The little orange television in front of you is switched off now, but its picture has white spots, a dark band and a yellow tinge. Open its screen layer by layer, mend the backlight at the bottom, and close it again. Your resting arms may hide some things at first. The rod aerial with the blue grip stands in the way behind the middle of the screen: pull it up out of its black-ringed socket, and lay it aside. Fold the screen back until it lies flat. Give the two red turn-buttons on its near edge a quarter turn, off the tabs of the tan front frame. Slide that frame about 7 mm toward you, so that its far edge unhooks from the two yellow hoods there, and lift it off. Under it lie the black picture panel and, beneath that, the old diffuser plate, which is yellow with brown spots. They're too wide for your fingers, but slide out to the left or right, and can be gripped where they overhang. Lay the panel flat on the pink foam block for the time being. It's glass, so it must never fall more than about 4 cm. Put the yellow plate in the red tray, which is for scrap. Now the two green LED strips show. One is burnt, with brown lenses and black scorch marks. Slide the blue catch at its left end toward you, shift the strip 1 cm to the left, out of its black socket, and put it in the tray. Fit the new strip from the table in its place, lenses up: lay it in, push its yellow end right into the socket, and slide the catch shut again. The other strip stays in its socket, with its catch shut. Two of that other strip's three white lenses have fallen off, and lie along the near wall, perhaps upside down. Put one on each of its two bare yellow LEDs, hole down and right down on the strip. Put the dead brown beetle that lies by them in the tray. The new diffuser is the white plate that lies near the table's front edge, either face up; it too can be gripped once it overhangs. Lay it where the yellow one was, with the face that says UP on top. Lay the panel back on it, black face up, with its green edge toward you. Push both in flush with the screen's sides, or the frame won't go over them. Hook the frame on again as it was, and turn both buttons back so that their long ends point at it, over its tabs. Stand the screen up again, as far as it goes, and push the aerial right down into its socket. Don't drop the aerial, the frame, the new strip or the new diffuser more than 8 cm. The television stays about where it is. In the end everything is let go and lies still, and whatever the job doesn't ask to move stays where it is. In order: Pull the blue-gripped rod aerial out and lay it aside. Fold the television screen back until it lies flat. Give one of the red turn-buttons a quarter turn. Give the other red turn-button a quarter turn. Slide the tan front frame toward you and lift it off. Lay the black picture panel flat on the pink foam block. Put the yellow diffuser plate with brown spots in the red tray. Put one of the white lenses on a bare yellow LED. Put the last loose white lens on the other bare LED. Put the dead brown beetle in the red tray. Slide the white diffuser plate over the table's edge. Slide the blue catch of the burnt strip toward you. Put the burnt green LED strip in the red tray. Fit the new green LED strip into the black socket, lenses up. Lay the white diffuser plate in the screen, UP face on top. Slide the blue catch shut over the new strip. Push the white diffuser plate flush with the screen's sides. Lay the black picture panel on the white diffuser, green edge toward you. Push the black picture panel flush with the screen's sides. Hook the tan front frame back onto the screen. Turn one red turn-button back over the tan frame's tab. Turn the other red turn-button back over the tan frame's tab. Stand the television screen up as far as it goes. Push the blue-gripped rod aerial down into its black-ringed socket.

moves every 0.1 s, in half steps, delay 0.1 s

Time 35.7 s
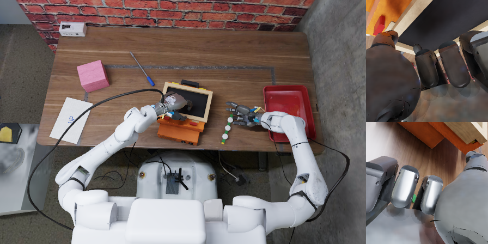C571 R565797375411517542485401507061e619730267 L514777360536593492527498596031e404752280

L506494500492482491500
L506498494497496497500
L502502494
hold
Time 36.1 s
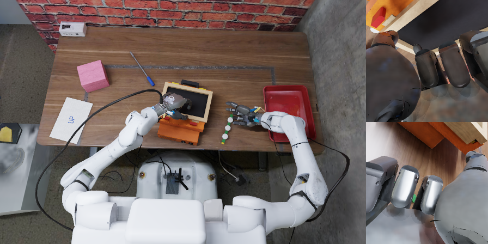C571 R565797375411517542485401507061e619730267 L514777361539592492519500598031e407754278

hold
hold
L489518501
L478536503
L467550506
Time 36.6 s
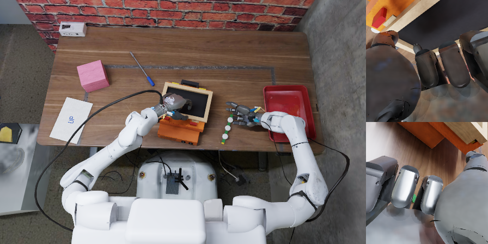C571 R565797375411517542485401507061e619730267 L514778360540591493520499598031e406754277

L467552506
L475540505
L487530502
L494520500
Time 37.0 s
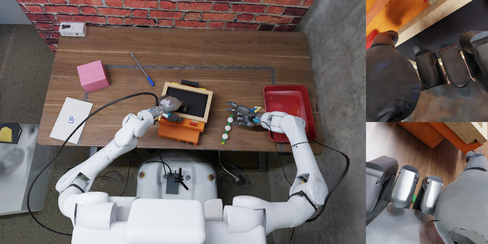C571 R565797375411517542485401507061e619730267 L509786361540592492520500598031e403754273

L496518499
L498520499
L498520499
L498514499
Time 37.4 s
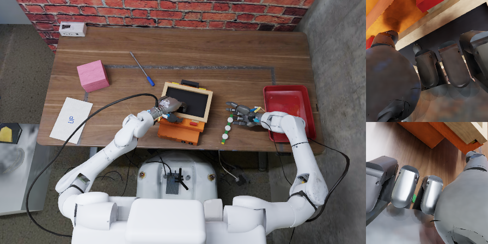C571 R565797375411517542485401507061e619730267 L509789362540592492519500598031e403754272

L499506497
L498502499498500499470
L500502500498500499470
L500502500500500500487
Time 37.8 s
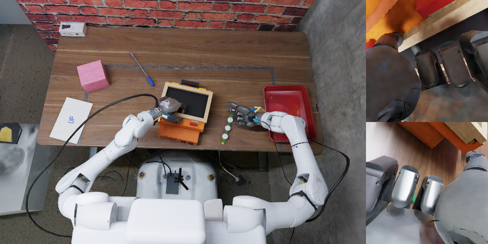C571 R565797375411517542485401507061e619730267 L509790361540591492519500598016e403754272

L498502499500500500487
L498502499500500500487
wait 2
L499502497
L499502496
L498502493
L498502493
L499492496491500501490
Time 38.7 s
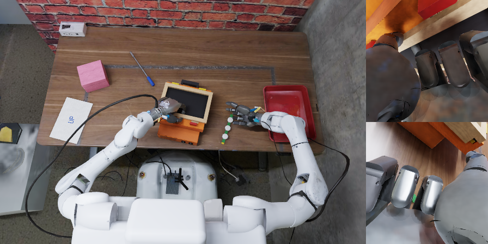C571 R565797375411517542485401507061e619730267 L509790361540591492519500598016e403754273

L498482499484500503490
L499474502482500503490
L501474503484500503490
L501478503489498503490
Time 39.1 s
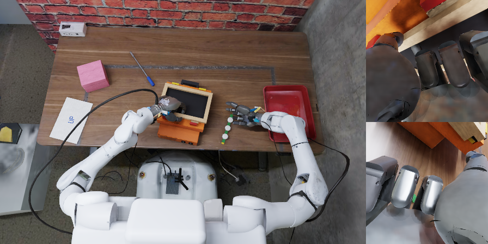C571 R565797375411517542485401507061e619730267 L508786360538591482520511597016e404753276

L500482500493498502490
L501476498500500500490
L503468499
L502460501505500497490
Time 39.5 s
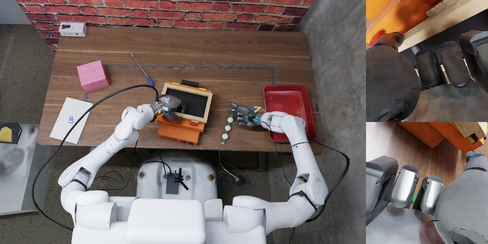C571 R565797375411517542485401507061e619730267 L508782359537591480519514597016e405753279

L499458502507500498490
L499472502
L499488502
L497496503
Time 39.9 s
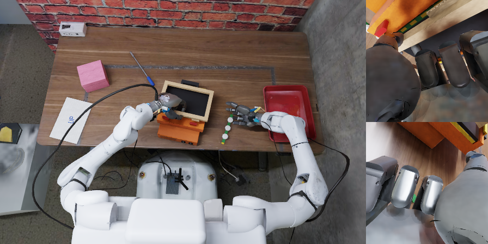C571 R565797375411517542485401507061e619730267 L509778359538591482520511597016e404752279

L497496501
L499498502
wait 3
L473484500499498496490
L446470497499494491490
L442472502502494494490
L439492499502494494490
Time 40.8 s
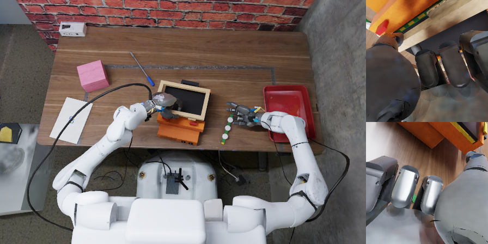C571 R565797375411517542485401507061e619730267 L501773359542589483517511598016e399750274

L433504493501494490490
L418512492499492489490
L443512494497494495490
L441512495499494496490
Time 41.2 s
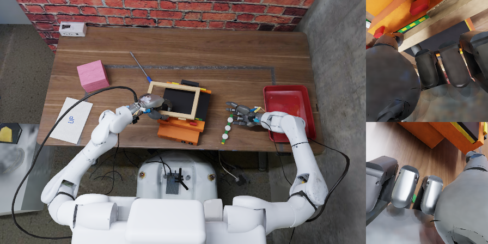C571 R565797375411517542485401507061e619730267 L491773358548586484515510598016e393748264

L436508490501494492490
L416514492501490492490
L444512492499494496490
L444510490501494498490e478478457
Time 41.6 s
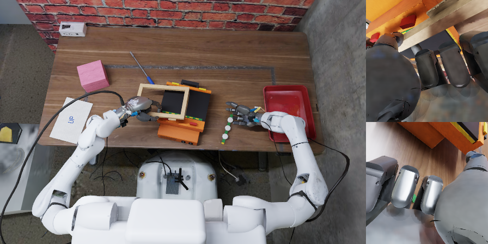C571 R565797375411517542485401507061e619730267 L479775356553584486512508599016e388745254

L437504488503494499490
L418510486503492499490
L445508488
L445508488499496502490
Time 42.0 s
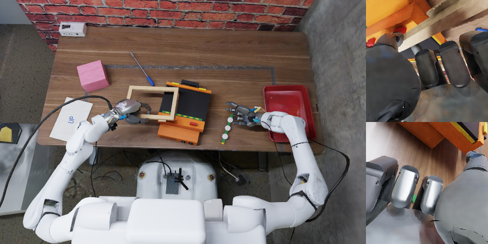C571 R565797375411517542485401507061e619730267 L466776354555583490508507599016e385741244

L438504484503496505490
L421506483504492506490
L447506487503494503490
L447508487502496507490
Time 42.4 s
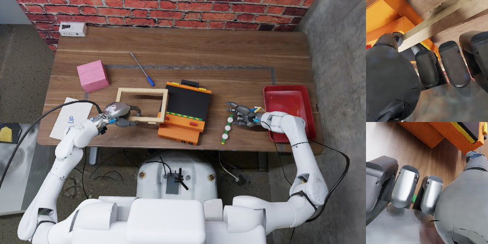C571 R565797375411517542485401507061e619730267 L456776351553584493506505600016e383739237

L439508482503496511490
L425510480505494512490
L450508486502496507490
L454520487502496507490
